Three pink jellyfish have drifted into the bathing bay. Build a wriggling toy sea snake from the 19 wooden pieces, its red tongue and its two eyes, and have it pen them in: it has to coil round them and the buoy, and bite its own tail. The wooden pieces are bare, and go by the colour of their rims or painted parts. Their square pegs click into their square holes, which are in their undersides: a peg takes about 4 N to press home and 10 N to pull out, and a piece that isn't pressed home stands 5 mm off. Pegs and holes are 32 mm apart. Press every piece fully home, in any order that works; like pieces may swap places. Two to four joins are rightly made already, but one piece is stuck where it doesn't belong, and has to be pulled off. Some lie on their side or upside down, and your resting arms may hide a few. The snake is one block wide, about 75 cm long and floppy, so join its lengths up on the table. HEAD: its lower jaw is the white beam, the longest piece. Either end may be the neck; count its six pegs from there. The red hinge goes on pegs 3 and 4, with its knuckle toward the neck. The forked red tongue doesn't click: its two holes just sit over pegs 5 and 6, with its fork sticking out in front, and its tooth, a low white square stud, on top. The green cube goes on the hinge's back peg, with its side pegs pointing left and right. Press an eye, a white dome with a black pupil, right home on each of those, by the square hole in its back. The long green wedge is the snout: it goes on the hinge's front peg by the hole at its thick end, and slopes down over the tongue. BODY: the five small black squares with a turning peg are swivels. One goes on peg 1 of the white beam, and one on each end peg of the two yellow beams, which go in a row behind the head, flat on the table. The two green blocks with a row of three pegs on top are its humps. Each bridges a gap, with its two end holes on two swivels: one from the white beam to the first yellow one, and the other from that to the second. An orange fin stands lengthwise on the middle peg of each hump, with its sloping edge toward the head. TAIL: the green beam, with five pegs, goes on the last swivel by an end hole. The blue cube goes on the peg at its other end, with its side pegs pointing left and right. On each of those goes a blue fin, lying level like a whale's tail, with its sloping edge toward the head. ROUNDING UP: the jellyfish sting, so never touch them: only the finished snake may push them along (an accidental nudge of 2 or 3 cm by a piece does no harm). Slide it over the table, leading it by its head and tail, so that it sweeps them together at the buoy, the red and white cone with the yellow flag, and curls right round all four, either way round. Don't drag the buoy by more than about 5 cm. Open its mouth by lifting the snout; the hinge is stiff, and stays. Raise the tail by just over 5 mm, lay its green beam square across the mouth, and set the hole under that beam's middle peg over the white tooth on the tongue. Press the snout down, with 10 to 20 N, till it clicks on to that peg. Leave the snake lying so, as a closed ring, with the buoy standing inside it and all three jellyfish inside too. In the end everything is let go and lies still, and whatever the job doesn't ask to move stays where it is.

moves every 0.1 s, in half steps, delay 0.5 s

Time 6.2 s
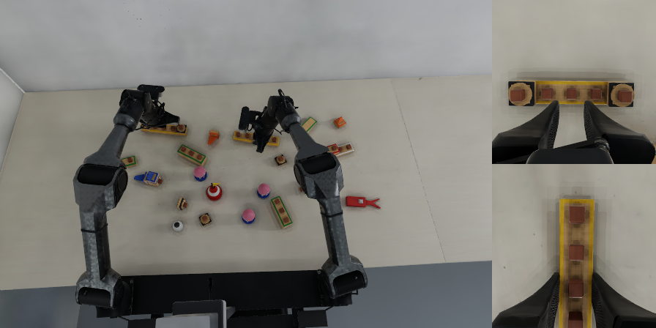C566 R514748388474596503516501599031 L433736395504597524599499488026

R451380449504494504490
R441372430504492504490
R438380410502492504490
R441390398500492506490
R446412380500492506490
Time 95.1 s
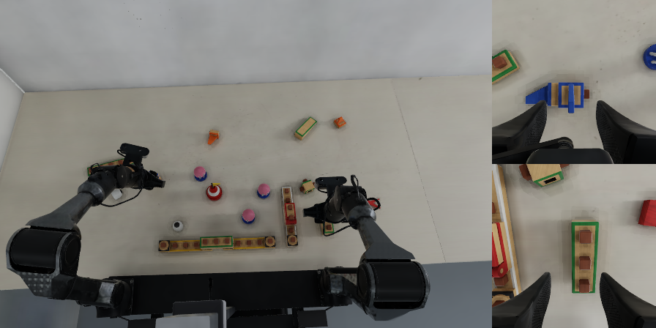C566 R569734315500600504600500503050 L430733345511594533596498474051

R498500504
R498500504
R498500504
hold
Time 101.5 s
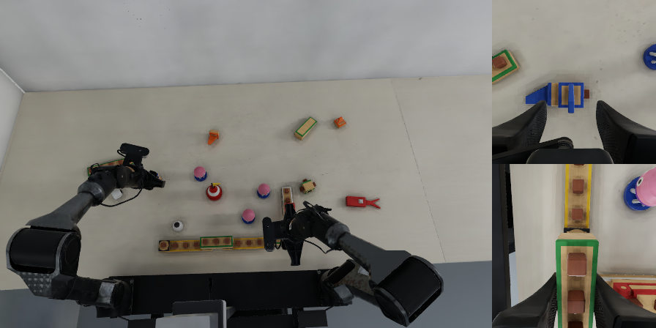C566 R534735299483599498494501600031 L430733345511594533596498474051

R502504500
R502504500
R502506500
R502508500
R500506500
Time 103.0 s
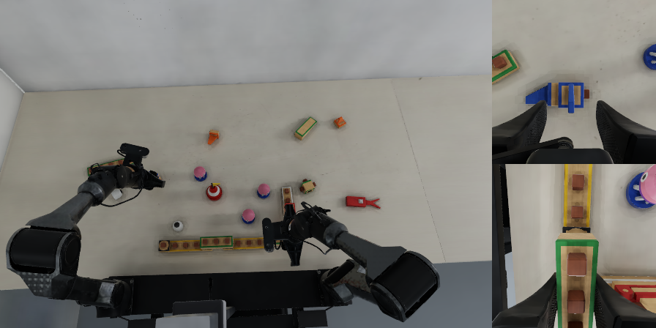C566 R534737299484599499494500600031 L430733345511594533596498474051

R496500504
R496500504
R496500504
R496500504
R496500504
R496500504
R496500504
R498500504
hold
R496500502
R496500500498500500490
R496500500
R496502500
R496502500
R496502500500500498490
R496502502
R496502502500500496490
R496502502
R496500502500500496490
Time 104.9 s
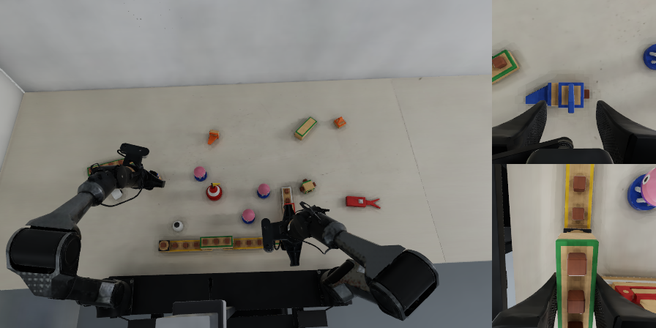C566 R534737299484599498493501600031 L430733345511594533596498474051

R496500502500500494490
R496502502
R498504500501500490490
R500504500501500486490
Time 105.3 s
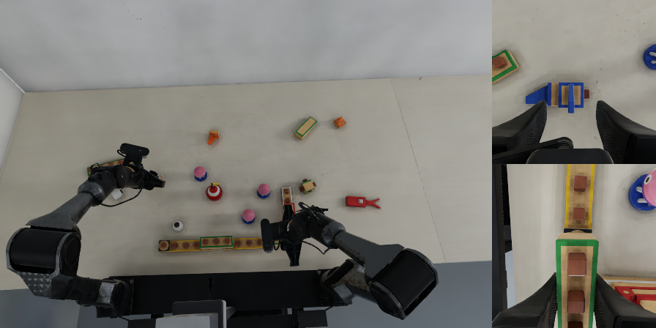C566 R534737299486599498492501600031 L430733345511594533596498474051

R500502500501500488490
R502498500500500494490
hold
hold
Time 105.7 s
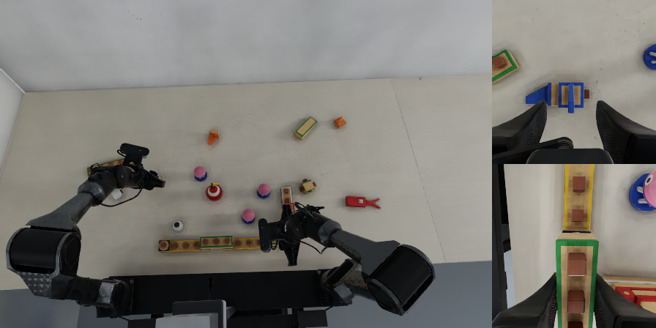C566 R533738299488599498493501600031 L430733345511594533596498474051

hold
R500506500
R498514500500498496490
R504516496498498494490
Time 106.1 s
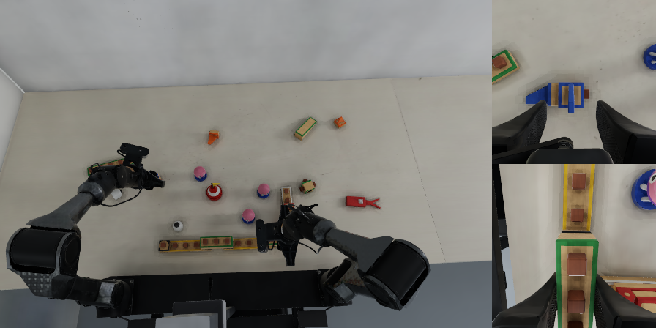C566 R533738299493600499493501600031 L430733345511594533596498474051

R511516493496500494490
R515516489496500494490
R517516485494500494490
R517514485494498494490
R521516483495498492490
R525518480493498491490
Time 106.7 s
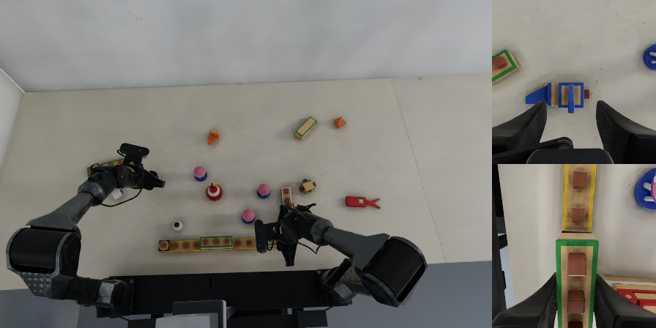C566 R533739299495600498493501600031 L430733345511594533596498474051

R523518480493500491490
R528520478493498489490
R530520476491500489490
R530520476491498489490
R530520476491498489490
R528520476491500489490
R528520476491500489490
R528520476493500489490
R528520478493498489490
R528520478491498489490
R530520476491500489490
R528520476491500489490
R528520478491500489490
R532522474493496491490
R536526470494494494490
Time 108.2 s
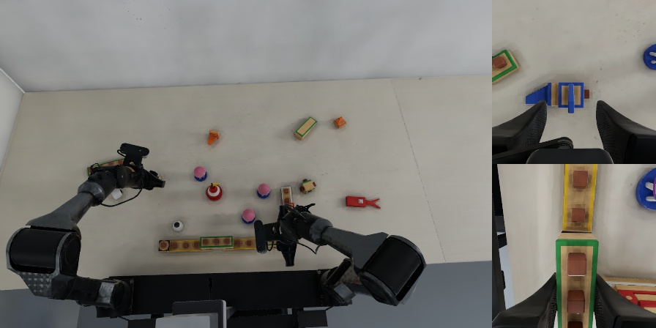C566 R533740299495600498492501600031 L430733345511594533596498474051

R536526470495494492490
R536526470493494491490
R536526470493496489490
R536524470493500484490
R536522470493506480490
R536522470493504480490
R536522472493504484490
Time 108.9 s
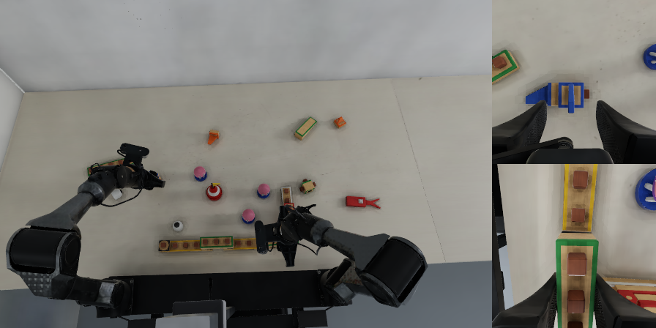C566 R533740299494600499492500600031 L430733345511594533596498474051

R536524474491500487490
R536524474489496491490
R536524474489496491490
R536524472489498491490
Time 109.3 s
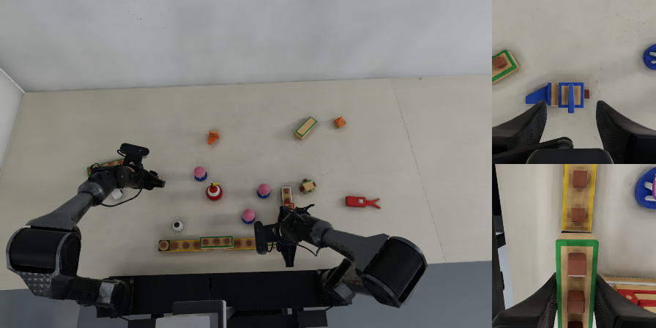C566 R533740298496600501493499600031 L430733345511594533596498474051

R536524472489500489490
R536524472491500489490
R536524472491500489490
R536524470491500489490
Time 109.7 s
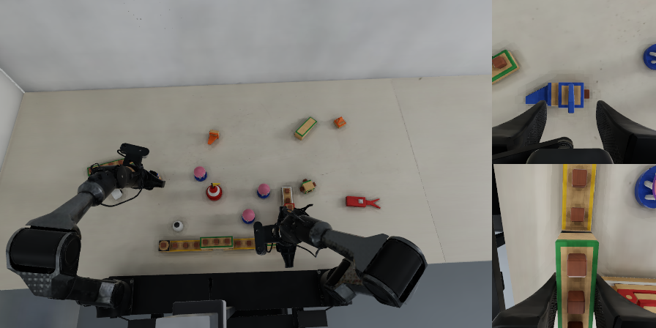C566 R533740298497600501492499600031 L430733345511594533596498474051

R536524472491500489490
R536524472491500489490
R517512485494500494490 L502516506
R498498500500498500490 L501532510
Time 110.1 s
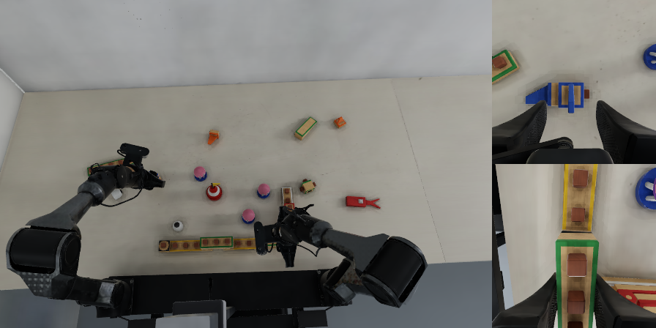C566 R533740298496600501492499600031 L430733345511594533596498473051

R500500498500498500516 L503542516
R504504496498500498516 L505542518
R506506494498500496513 L505532514
R506502496 L505522512
R504486498 L503510508
R502472498 L502504504
R502454498 L502500504
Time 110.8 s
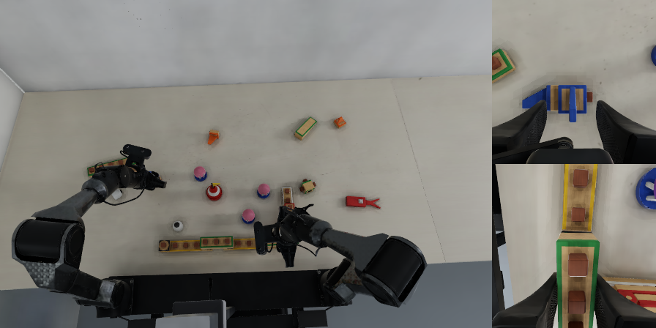C566 R533740298497600500492500600039 L430738346511594532596498473051

R498442502 L502500504
R500442502
R500444500
R502452500 L502500502502498500460
